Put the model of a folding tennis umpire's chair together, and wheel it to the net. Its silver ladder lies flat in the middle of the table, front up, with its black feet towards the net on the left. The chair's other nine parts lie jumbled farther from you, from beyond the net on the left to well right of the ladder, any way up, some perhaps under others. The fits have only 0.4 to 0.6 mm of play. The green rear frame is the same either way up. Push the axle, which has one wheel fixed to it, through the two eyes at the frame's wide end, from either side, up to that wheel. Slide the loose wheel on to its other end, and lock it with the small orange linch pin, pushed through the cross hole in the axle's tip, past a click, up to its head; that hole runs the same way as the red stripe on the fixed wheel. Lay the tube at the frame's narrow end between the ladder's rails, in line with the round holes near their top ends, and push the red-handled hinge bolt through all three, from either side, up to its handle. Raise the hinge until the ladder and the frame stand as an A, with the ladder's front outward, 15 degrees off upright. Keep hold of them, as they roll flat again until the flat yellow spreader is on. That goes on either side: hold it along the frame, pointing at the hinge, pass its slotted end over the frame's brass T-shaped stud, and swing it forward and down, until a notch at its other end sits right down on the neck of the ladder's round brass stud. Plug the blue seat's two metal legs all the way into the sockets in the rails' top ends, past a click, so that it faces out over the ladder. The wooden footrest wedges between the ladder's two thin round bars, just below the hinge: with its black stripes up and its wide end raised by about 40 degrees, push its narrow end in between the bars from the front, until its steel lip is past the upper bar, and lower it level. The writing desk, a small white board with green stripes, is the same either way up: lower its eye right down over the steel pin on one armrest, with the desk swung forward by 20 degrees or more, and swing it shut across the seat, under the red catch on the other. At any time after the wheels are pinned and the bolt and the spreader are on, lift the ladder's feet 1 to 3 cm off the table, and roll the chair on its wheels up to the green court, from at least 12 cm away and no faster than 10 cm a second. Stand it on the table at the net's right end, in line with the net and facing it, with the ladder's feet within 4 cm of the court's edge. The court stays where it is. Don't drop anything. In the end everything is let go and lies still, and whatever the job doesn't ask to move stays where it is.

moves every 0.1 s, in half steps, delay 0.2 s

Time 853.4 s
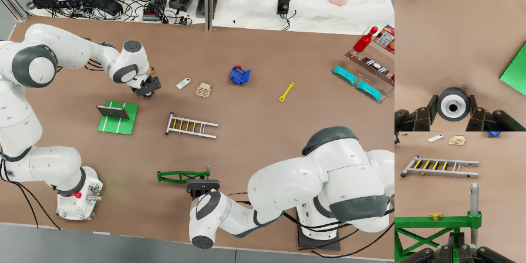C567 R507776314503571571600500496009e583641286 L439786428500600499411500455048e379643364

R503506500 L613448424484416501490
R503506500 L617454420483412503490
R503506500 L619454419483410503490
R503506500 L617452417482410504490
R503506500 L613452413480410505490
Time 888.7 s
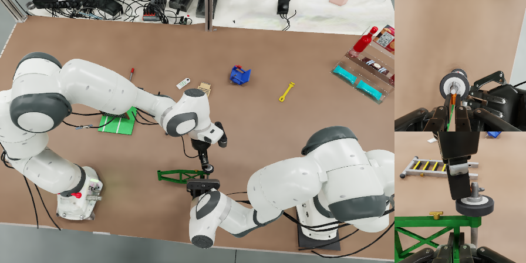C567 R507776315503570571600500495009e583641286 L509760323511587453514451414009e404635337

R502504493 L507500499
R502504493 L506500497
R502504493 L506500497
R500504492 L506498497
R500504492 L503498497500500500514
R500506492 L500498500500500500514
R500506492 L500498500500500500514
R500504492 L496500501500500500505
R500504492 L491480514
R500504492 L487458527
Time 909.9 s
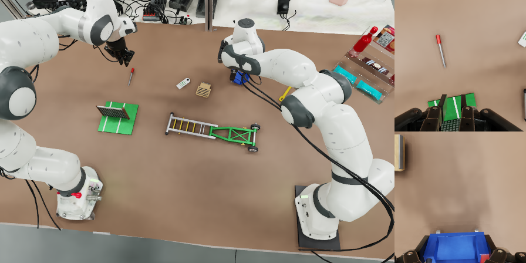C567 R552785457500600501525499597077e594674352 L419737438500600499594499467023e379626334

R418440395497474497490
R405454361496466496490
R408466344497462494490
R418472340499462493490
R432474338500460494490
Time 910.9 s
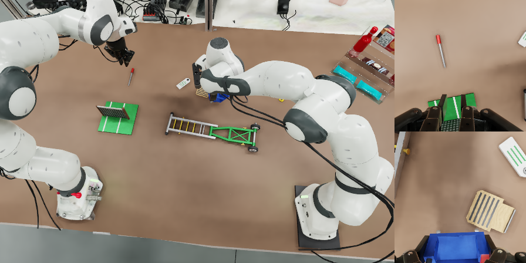C567 R518776418498600499489501599077e587657335 L419737438500600499594499467023e379626334

R489474324504458496490e538422427
R497476325503458497490e544424430
R510476326503458497490
R520478328506458497490
R530478329506456497490
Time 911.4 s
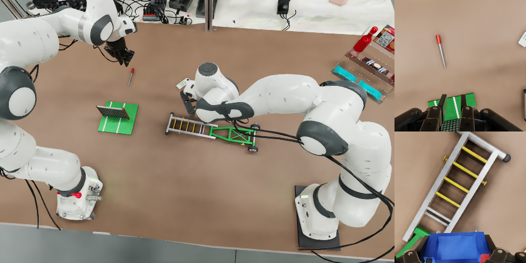C567 R509775386499600498463501593077e589647323 L419737438500600499594499467023e379626334

R537480328506456497490
R548482331506456497490
R557482334507456499490
R568484340507456499490
R576484343506454500490
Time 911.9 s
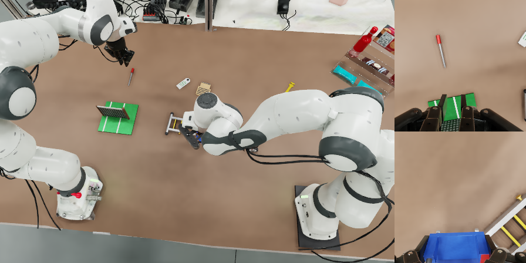C567 R509775353500600498439502580077e594638312 L419737438500600499594499467023e379626334

R588486349506454500490
R594488353506454500490
R606490359506454500490
R611492365507454502490
R589508403506464503490
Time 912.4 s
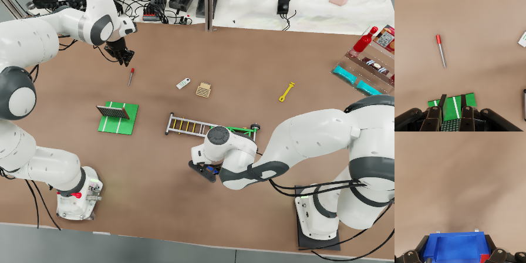C567 R520777322501600498419502559077e602631301 L419737438500600499594499467023e379626334

R566524439506476503490
R540518475503488503490
R520508498
R507498504
R500494506
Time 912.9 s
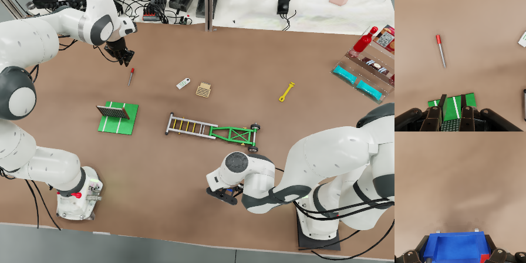C567 R533781305501600499409501542077e608628294 L419737438500600499594499467023e379626334

R498492507
R500494506
R500494506
R500494506
R501494504
R501494504
R501496501
R503496500
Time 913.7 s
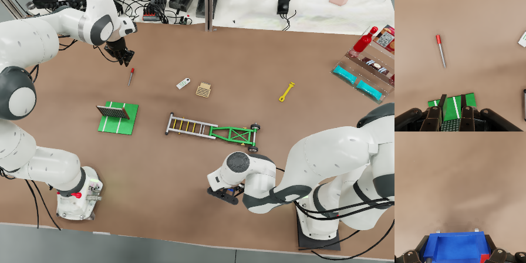C567 R533781306500600500409500542077e608628294 L419737438500600499594499467023e379626334

R504498499
R504500499
hold
hold
hold
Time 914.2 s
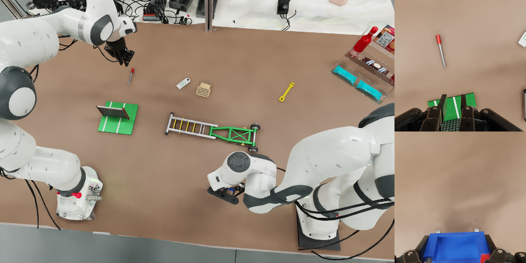C567 R533781306500600500409500542077e609628294 L419737438500600499594499467023e379626334

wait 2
R499506499501502499490
R500512497
R500514497
R500520497501504499490
R497524497503504500490
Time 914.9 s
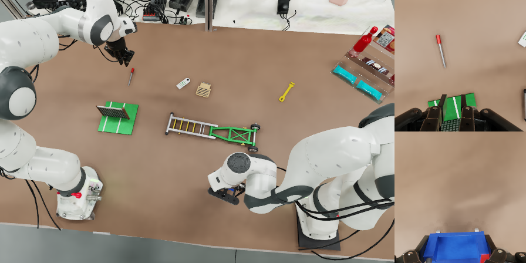C567 R534781306500600501409500541077e609628294 L419737438500600499594499467023e379626334

R494526497
R493524496
R493520496
R492518497
R492514497
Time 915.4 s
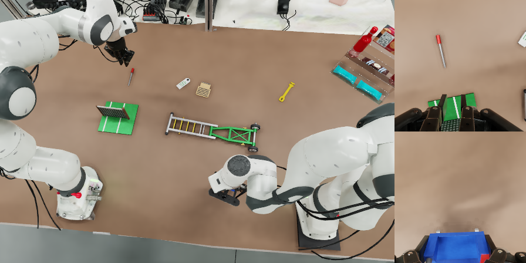C567 R535782306501600503409500541077e608628294 L419737438500600499594499467023e379626334

R492514497
R492514497
R492514497
R493510498
R494506500
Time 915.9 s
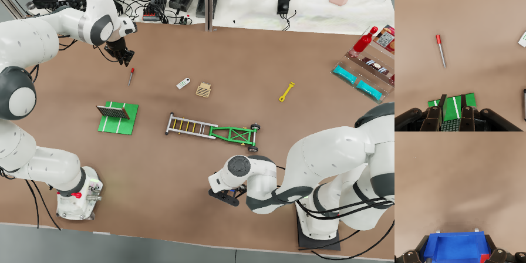C567 R534783306500600503409499542077e607628295 L419737438500600499594499467023e379626334

R494500500
R493498501
R493496501
R496496501
hold
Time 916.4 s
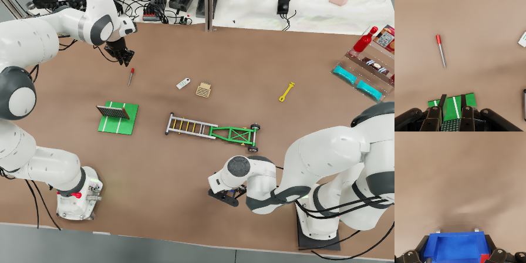C567 R534785306500600502409499543077e605629295 L419737438500600499594499467023e379626334

hold
hold
hold
R503500500500500497514 L548520498503500500540
R503500500500500497511 L596540496503500500540
R503500500500500497511 L639558494504500499540
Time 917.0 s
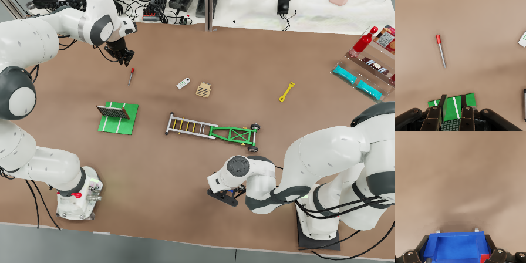C567 R533784306499600502409498543077e605629295 L419738438500600499594499466024e379627335

R503500500500500497506 L661570491504498501540
L664572497506498503540
L663570504506496503538
R501472499 L661568511507496502529
R499442499 L661568514507496502521
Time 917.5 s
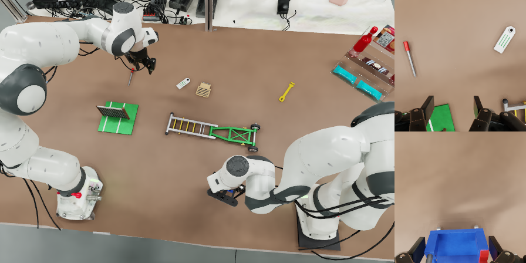C567 R534784306500600502409499542088e605629295 L441746435502600501594498465060e383629341

R501398504500506503500 L662568516507496502512
R507362510499510504500 L664570514507496502500
R537372547500532506500 L667570514507496502500
R565398585500554506500 L667572514507496502500
R591430618500572506500 L668572516510496502500
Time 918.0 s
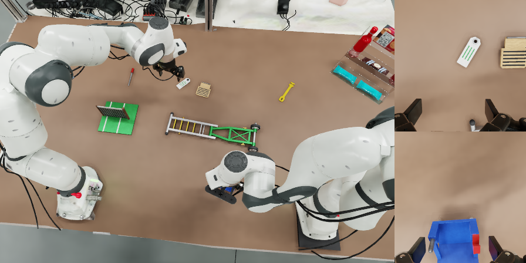C567 R533773308502600503412501547088e613626292 L473760432503600504594499466089e396640354

R608454632499582504500 L668572518510496502500
R609462631497586506500 L651586524508496503500
R605464623498588507500 L634600526510496504500
R600462621498588507500 L589580528508496506500
R598460619500588506500 L549552528507496507500
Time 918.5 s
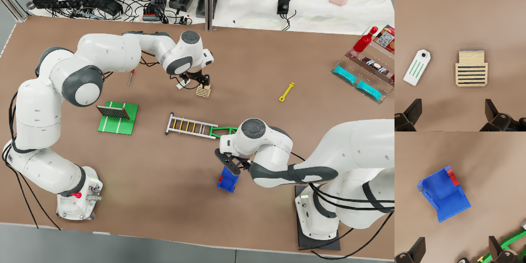C567 R546761332502600503441499581088e629624288 L502772431506600507594497466089e411654362

R597460621500588506500 L521522527506496506500
R595460622501588504500 L505500526507496507500
R593460627500588503500 L500492520507496507500
R588458632500586503500 L498492513507498507500
R587460633500586503500 L501496507506498506500
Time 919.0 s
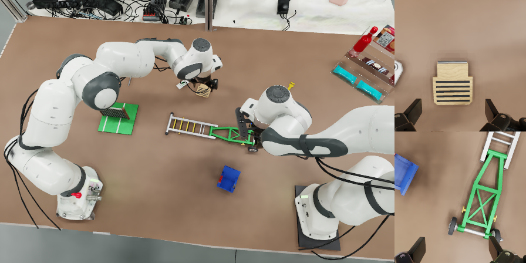C567 R564755356501600501494499600088e635623286 L511782433506600508594497467089e418665365

R584462636500586500500
R582466637499586499500 L500504500
R581470639499586499500 L500506500
R581474641497586500500 L499504501
R581474644497586500500
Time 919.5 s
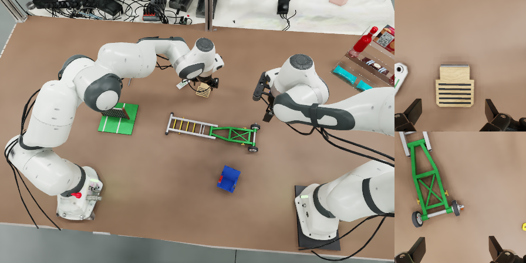C567 R581746381500600502549499587088e635623289 L511780434503599511595501468089e420666364

R581476644496586499500
R579474646496586499500
R578476647496586499500
R577476648497586500500
R550486607497560500500
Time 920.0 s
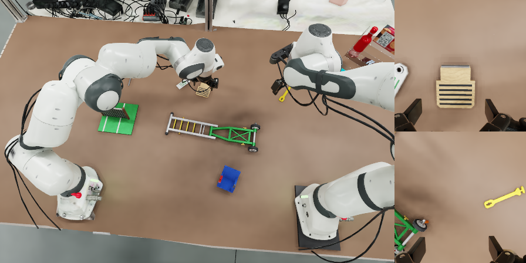C567 R598740406500600501588499548088e631624300 L511781434502599511595501468089e420666365

R521496565496534501500
R497504528496516501500
R487506510497506503500
R486504503
R486502500
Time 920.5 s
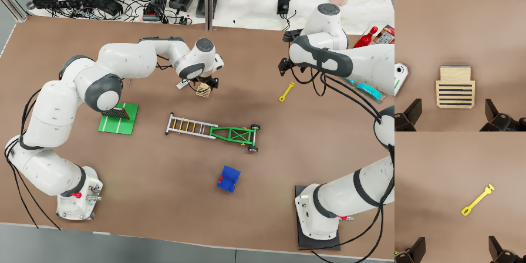C567 R607737422502600501598498519088e629627311 L511781434502599511595501468089e420666365

R487502498
R492502500
R496502501
hold
hold
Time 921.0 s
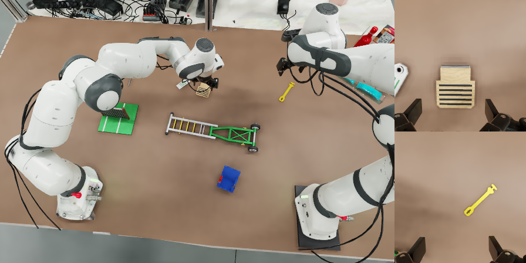C567 R606737422501600500598499518088e628627312 L511781434502599511595501468089e420666365

hold
hold
hold
hold
hold
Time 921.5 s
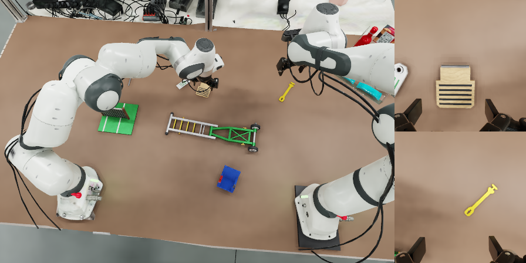C567 R606737422501600500599499517088e628627312 L511781434503599511595501468089e420666365

L500520500
L500536503
L500542503499500499500
L501548504
L501546507
L503542509
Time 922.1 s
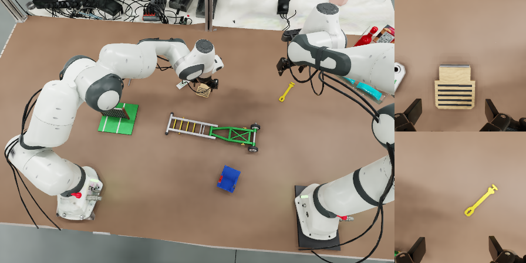C567 R606737422500600500598500518088e628627312 L511784434503599510595500468089e420667365

L504536510
L505530511
L507528513
L507524516
L507524516
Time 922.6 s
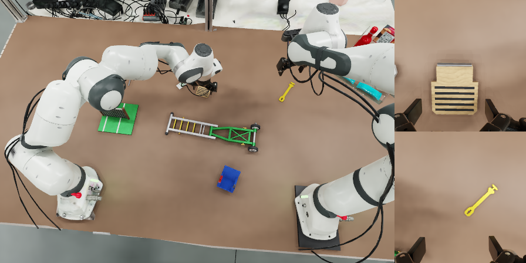C567 R606737422500600500598500518088e628627312 L510789433503600508595499468089e420670367

L507524516
L507520516
L505516517
L504512516
L504510516
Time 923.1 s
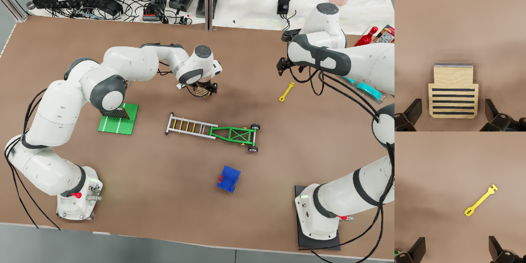C567 R606737422500600500598500518088e628627312 L511792433504600508595499468089e421672367

L504510516
L504510516
L504510513
L504508507
L506504503
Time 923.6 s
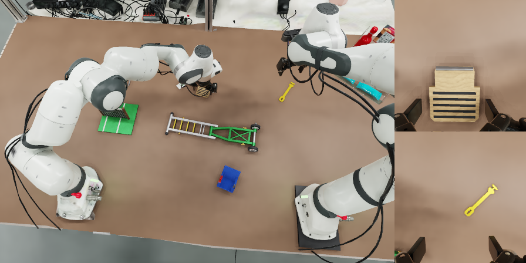C567 R606737422500600500598500518088e628627312 L511792435504600509595499469089e421673367

L504500499
hold
hold
hold
L496498499
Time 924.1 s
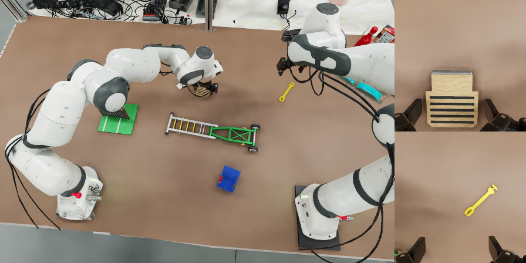C567 R606737422500600500598500518088e628627312 L512793435503599510595500468089e422674367

L496498499
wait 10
L497498497499500501460
L497498497499500501460
L497498497499500501460
L497498497499500501460
L497502497499500501460
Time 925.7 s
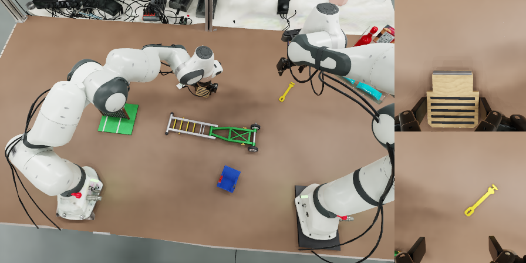C567 R606737422500600500598500518088e628627312 L512793436503599510595500468073e422674367

L499502499499500501460
L501502499500500500460
L501502499
L501502499
L501502499
L501502499
L501502499
L500502500
L501502499
L501502499
L501478499
L501456499
L499444499500514500490
L497438497499530501490
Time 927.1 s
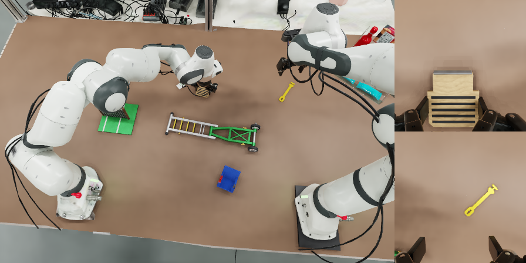C567 R606737422500600500598500518088e628627312 L511793435503599510595501468070e422674367

L492452494496550501490
L485468493494564503490
L480484491494574503490
L478492491497578503490
L478492491497582503490
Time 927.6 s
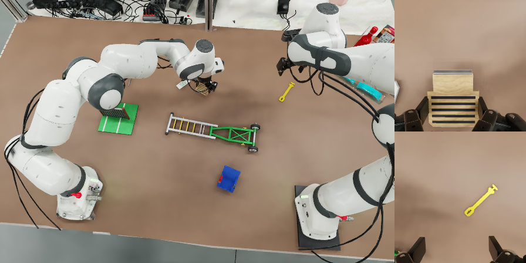C567 R606737422500600500598500518088e628627312 L511786435503600507584501445070e420670367

L480492491497582503490
L480488491499584501490
L482488493499584501490
L480490494500584500490
L480492494499582499490
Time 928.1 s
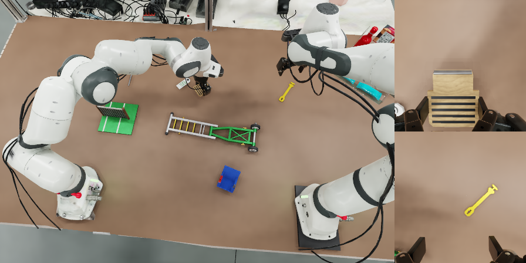C567 R606737422500600500598500518088e628627312 L508786433504600502545500411070e415670371

L480492494499582499490
L480494494499582499490
L480494494499584499490
L482496495499582496490
L485498495499582496490
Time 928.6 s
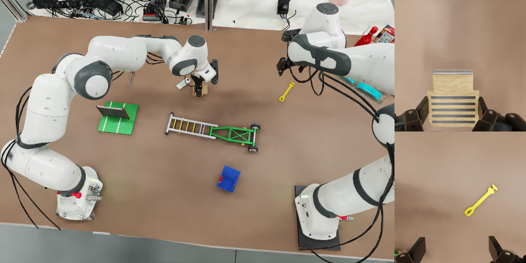C567 R606737422500600500598500518088e628627312 L505785432505600498494498400070e410669374

L485500495497582494490
L486502497499582493490
L487502498497582491490
L487510498497576491490
L489518500499570493490
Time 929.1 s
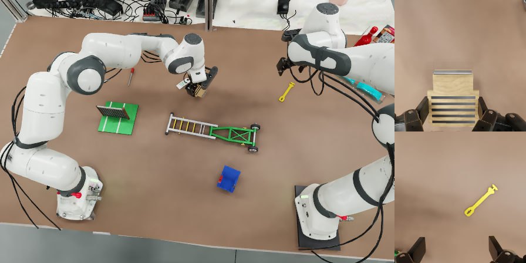C567 R606737422500600500598500518088e628627312 L502784430505600494444498417070e405669376

L493532501500546494490
L499544501499526496490
L503544503500512497490
L508540506501504496490
L511526512
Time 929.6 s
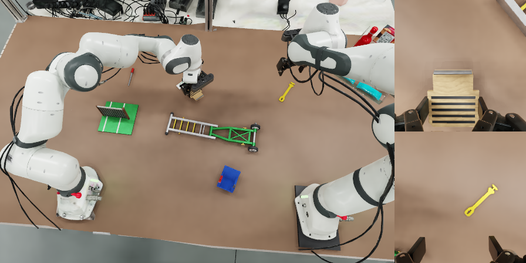C567 R606737422500600500598500518088e628627312 L499788429504599490419498441070e402671379

L512514516503500494490
L511506517
L511502520504500496490
L511502520504500496490
L511502520504500496490
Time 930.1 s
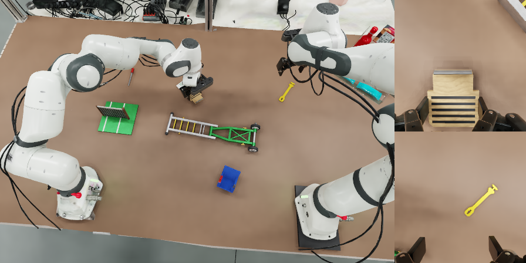C567 R606737422500600500598500518088e628627312 L499792428504599489418497442070e403673380

L508502517
L507502513
L504504507
L503502503
hold
